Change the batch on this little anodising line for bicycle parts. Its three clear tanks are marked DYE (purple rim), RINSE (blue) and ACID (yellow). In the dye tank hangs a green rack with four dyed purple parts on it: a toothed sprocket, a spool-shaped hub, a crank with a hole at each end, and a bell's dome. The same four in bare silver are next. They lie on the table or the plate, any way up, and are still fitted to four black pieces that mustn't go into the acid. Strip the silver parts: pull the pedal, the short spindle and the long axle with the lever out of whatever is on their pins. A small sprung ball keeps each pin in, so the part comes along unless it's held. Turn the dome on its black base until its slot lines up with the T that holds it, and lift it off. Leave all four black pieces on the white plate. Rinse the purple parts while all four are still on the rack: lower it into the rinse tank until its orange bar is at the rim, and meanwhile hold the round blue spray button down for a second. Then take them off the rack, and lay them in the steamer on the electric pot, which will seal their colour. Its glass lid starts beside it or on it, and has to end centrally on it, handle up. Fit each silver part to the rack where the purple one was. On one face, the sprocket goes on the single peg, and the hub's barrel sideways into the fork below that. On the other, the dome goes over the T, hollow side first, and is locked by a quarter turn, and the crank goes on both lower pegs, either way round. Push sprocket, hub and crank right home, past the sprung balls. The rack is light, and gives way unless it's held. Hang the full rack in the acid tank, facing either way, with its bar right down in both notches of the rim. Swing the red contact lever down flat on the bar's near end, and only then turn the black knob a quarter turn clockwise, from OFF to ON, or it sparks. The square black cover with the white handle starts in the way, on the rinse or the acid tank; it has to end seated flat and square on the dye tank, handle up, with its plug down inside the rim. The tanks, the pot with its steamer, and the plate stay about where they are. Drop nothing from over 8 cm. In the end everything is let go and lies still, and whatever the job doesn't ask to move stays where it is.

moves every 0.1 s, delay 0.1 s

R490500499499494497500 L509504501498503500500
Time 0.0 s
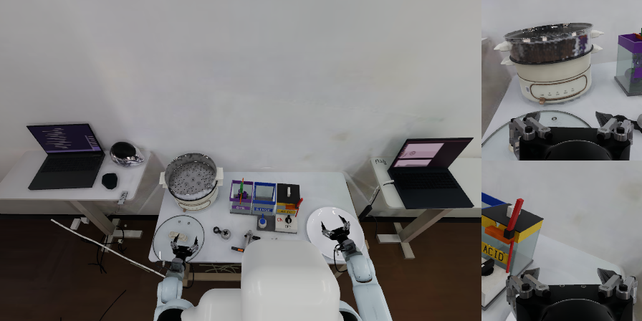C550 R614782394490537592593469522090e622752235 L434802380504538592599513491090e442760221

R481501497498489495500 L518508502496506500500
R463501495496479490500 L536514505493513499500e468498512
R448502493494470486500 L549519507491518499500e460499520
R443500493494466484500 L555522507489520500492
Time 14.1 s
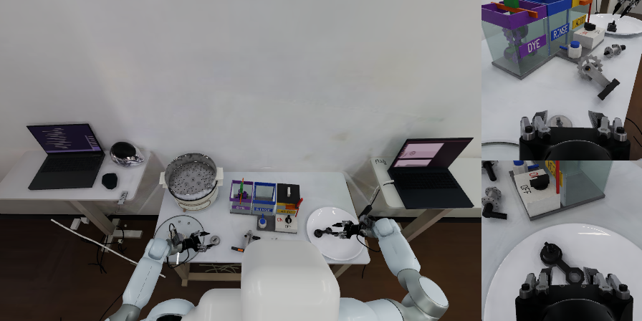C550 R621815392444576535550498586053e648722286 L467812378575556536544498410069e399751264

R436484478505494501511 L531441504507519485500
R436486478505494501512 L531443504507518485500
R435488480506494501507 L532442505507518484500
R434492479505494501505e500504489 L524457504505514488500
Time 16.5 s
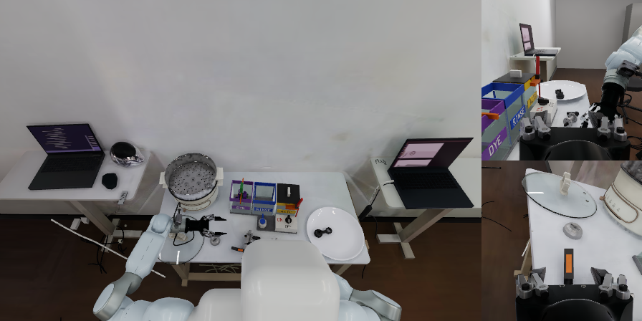C550 R504817364429558539521465591072e628754283 L486777379597524507507501400069e394743287

hold
R497504502500499502500
R494507505501498504500
R488513508501498504500
R483516511501499503500
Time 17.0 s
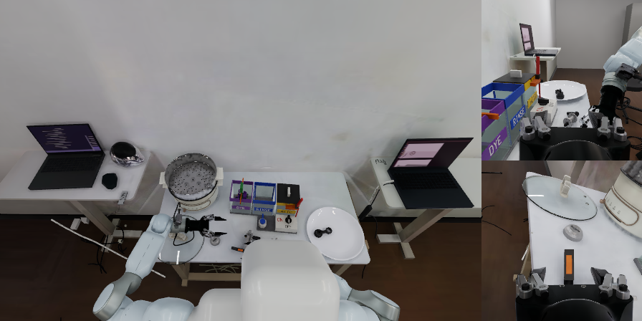C550 R502819365426555538521465591072e627755283 L486777379597524507507501400069e394743287

R483512509
R487507506
R493502504500500501460
R498500502500500501460
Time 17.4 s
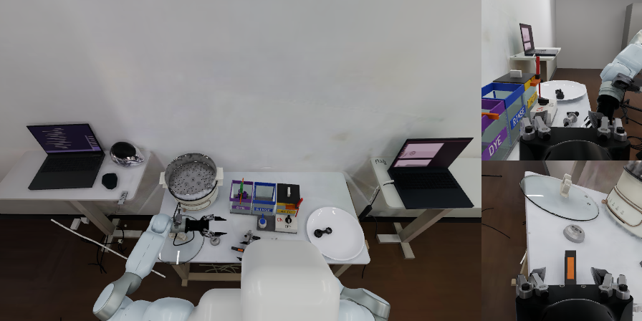C550 R497823367425554538521465591067e622759286 L486777379597524507507501400069e394743287

R500499501500500500460
R501499501500500500460
R501499501500500500469
R500499501500500500484
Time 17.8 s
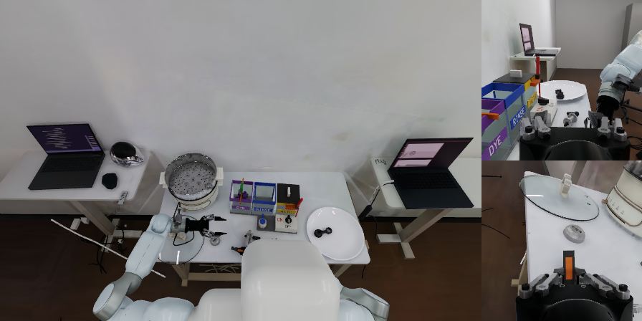C550 R497823368425554538521466591016e622759286 L486777379597524507507501400069e394743287

R500499501500500500485
R500499501500500500485
R500499501500500500485
hold
R500494500
R500488500
R500476501 L491500500500500499492
R500467502 L481501501500501499492
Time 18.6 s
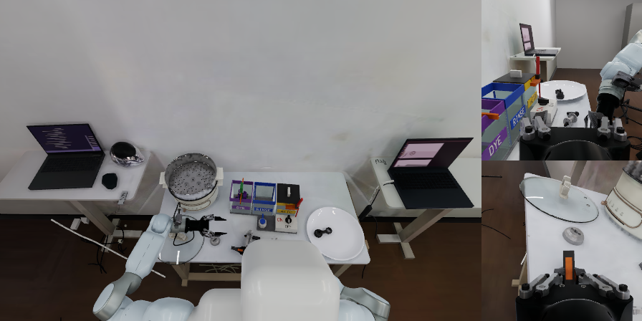C550 R497821367425554538521466592016e622758286 L486777379597524506506501400068e394743288

R499460502 L479511503500501500481e495491507
R499459502 L484519505500500500486e497493510
R499459505 L504533501499501501491
R498458508 L522540500
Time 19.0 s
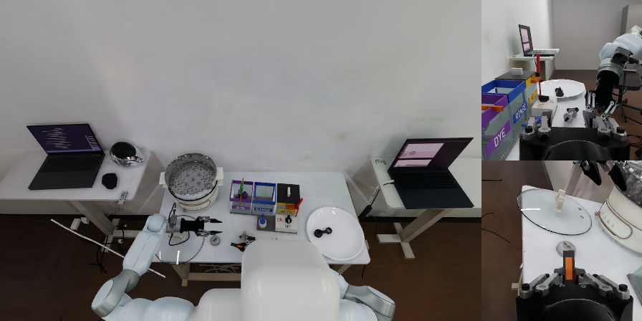C550 R497807368425554537521466592016e625755288 L480782380597523505505502400050e394742290

R494453523 L528533499
R491448535 L522524499500500501500
R490454536 L511513500e502500505
R491465528 L504505499e497495504
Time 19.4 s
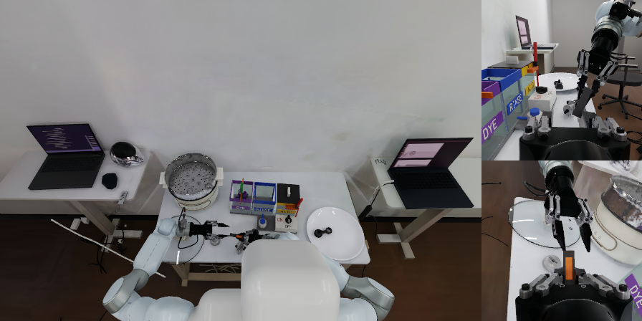C550 R496791376425555537521467592016e625753294 L489793379597524505505502400050e399746292

R495484514
R497491507
R499497501
R499498501
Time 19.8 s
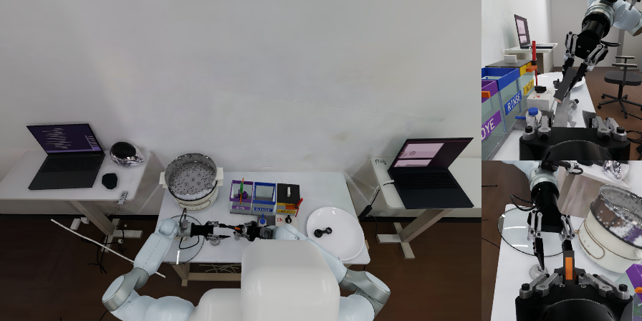C550 R494785381425554538521466591016e623753299 L490794379597524505504503400050e398745293

R499498501
R499498501
R499498501
hold
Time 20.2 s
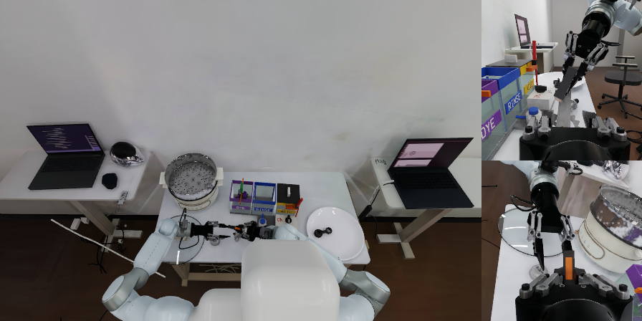C550 R494785381425554538521466591016e623753299 L489794379597524505504502400050e398746294

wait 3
L507503502502501500500
L513506504503503500500
L525509505503503500500
L532510505503503501500
L528507502
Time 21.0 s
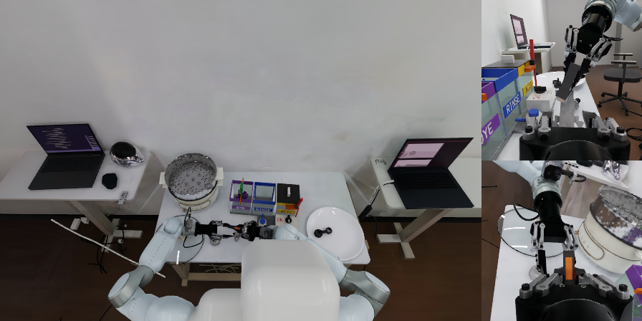C550 R494784381425554538521466591016e622753299 L496797381597525503501506400050e402748297

L520504501
L508503501500500500460e499497504
L503501499500500500460e497495503
L499501499500500501462
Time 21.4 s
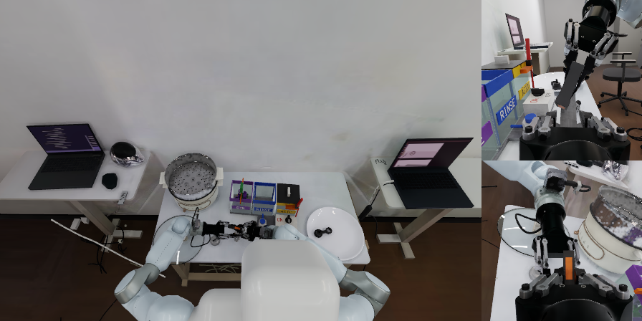C550 R494784381425554538521466591016e622753299 L503798381597524502500507400032e405749299

L500500500500500500476
L500500500500500500476
L500500500500500500476
R499499500 L501501500
R497498500 L503502500
R494496500 L507505500
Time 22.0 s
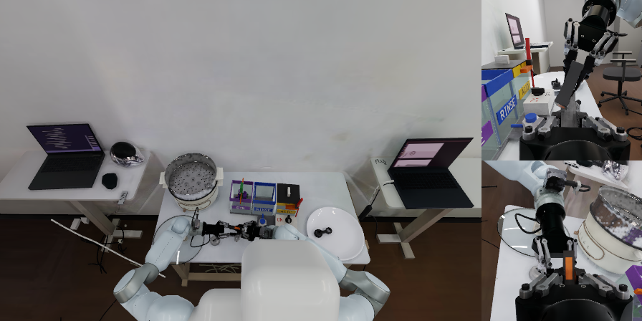C550 R494784381425554538522466591016e622753300 L503798381597524502500507400025e404749299

R490493498 L509507500
R489493497 L509507499
R492495498 L506505500
R496500498 L503500501
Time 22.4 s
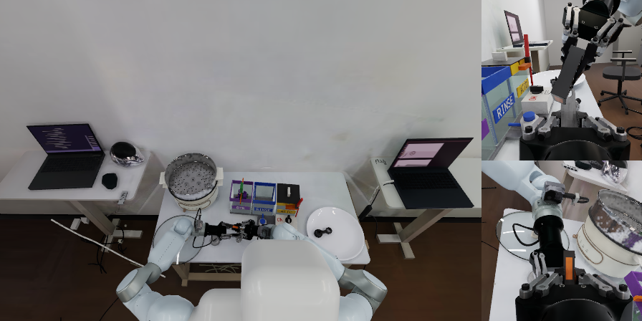C550 R491782381425553538522465591016e621754301 L505801381597525502500507400025e406750300

R498502497e501497504 L502498501
R499503497e502496503 L501498501
R501503497 L501498501
R501503498 L501498501
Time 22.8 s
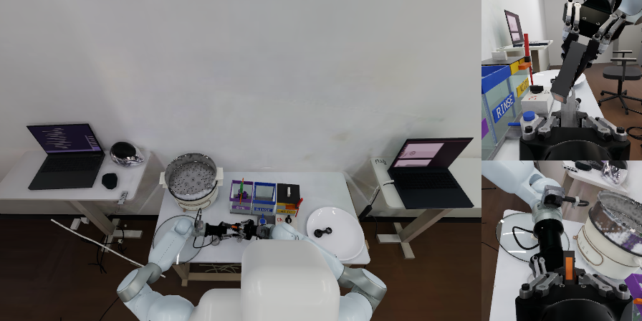C550 R490781381424553538522465591016e621753302 L506801381597525502500507400025e406750300

R500503498 L501498501
R500503498 L501498501
R500502499
hold
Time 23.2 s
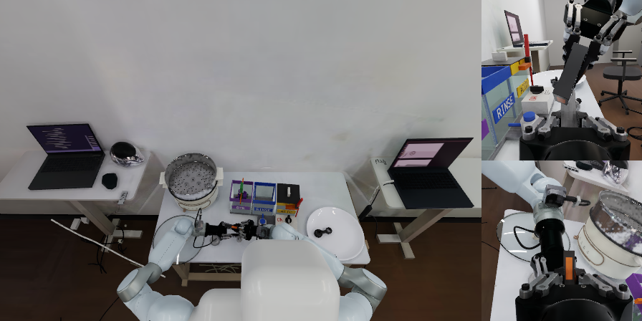C550 R490782381424553538521465591016e621753302 L506801381597525502500507400025e406750300

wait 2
R501496500499500499490
R500491501499500498490
R525481504496499494490
R550476507494498491490
